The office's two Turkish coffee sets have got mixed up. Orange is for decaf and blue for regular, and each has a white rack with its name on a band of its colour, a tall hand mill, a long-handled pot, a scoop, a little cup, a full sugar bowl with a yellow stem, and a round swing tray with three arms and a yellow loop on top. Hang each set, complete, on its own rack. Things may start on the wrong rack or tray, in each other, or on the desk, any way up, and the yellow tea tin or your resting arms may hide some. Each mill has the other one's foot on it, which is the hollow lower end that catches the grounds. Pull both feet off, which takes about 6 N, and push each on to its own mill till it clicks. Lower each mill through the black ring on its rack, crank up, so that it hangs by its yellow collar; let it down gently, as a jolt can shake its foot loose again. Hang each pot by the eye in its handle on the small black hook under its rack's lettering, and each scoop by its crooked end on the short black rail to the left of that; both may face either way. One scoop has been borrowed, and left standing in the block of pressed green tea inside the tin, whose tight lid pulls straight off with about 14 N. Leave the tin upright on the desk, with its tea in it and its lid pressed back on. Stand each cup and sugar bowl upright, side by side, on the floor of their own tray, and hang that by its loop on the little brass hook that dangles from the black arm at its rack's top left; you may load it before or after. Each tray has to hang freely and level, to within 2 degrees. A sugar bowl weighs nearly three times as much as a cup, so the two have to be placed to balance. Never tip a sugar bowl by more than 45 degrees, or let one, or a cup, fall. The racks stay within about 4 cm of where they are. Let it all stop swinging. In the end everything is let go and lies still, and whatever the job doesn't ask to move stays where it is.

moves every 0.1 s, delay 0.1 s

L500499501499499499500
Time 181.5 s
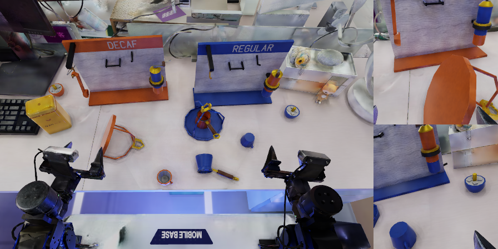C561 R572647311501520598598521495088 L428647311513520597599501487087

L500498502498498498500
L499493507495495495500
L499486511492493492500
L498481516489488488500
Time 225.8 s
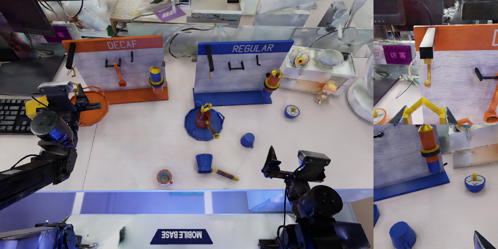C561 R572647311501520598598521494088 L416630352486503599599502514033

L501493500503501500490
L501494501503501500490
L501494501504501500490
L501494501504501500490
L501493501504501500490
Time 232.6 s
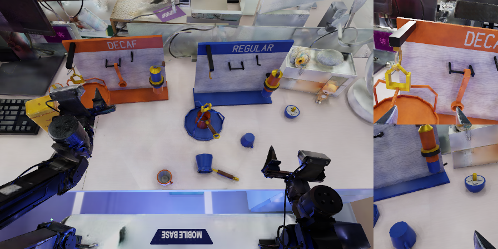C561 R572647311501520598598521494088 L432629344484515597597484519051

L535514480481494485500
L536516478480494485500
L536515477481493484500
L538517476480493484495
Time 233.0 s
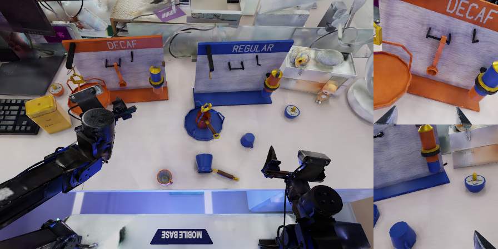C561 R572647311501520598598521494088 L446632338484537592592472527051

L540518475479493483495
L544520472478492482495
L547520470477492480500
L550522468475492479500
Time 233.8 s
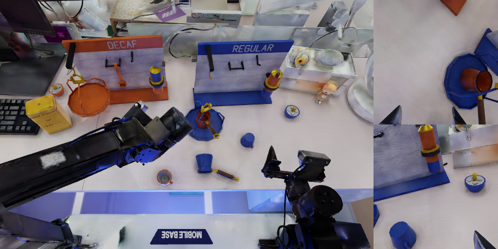C561 R572647311501520598598521494088 L488646317507585552564456563042

L555521468475493479500
L556523468475493480495
L556524469475494479500
L551524472478494480495
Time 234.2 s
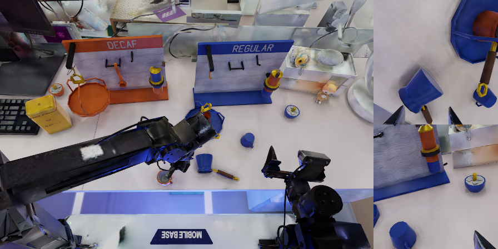C561 R572647311501520598598521494088 L506654307524593529549463579037

L547523476481495482500
L533517483487496488500
L520513489491498493500
L508505494496499497500
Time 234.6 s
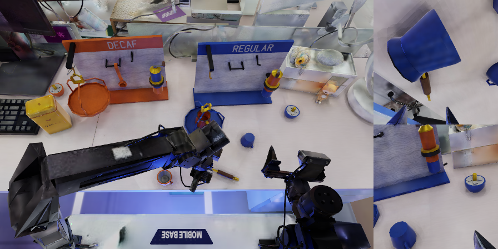C561 R572647311501520598598521494088 L522662300541590512537471588034

L502503497
L499502497
L499502497
L499502497
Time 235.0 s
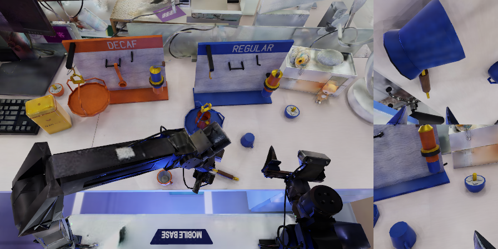C561 R572647311501520598598521494088 L523663299543590511536472589034

L499501497
L499501497
L499501498
L499501497
L499501497
L499502498
L499502498
L499501497
L499501497
L499502497
L499501498
L499501498
L499501498
L499501497
L499501498
L499501498
L499501498
L499502498
L499501498
L499501498
L500504498
L501507498
L505515499
L508522499
L506516499
L505513500
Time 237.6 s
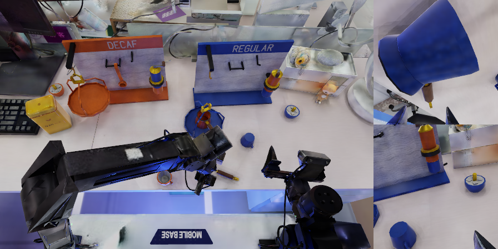C561 R572647311501520598598521494088 L525668299543590510537473589034

L506512501
L506515500499500500500
L505512500
L504509500
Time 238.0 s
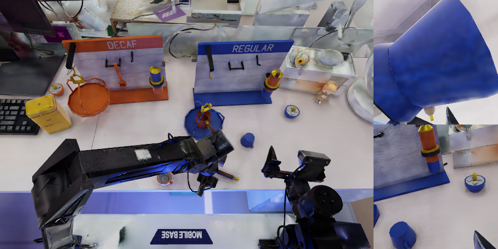C561 R572647311501520598598521494088 L527673299542590509537474589034

L505506500
L505506501
L505506500
L504505500
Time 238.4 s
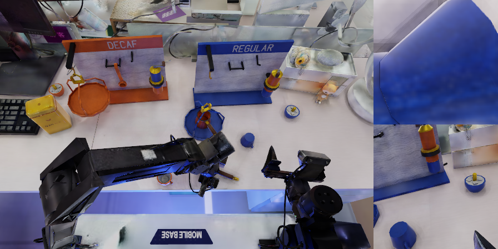C561 R572647311501520598598521494088 L528676299542590509537474589034

L504504500
L503502500
L502501500
L502500500500500499466
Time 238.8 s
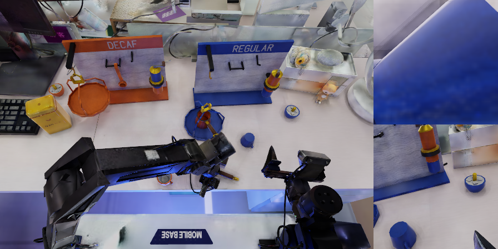C561 R572647311501520598598521494088 L529678299542590509537474589034

L501499500500500499466
L501499500500500499480
L500500499500500500487
L500500500500500500487
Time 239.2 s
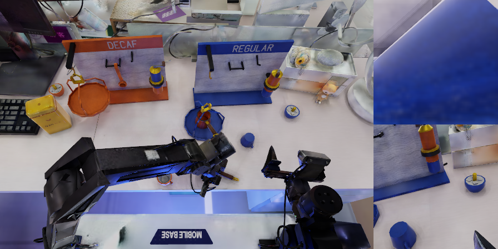C561 R572647311501520598598521494088 L529678299543590509536474589014

L500500500500500500487
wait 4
L500498500
L500497500
L500489500
L500482500
L499469505502498496490
L498459509503496492490
L495448517504491486490
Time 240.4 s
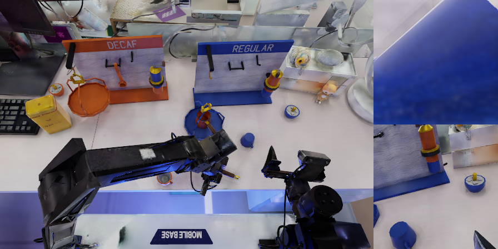C561 R572647311501520598598521494088 L529671300545589510535472589014

L491444524505488483490
R498497500500500501500 L491439530506486479490
R496495501500499502500 L492435533508485476490
R488481503501498509495 L492434533508485475490
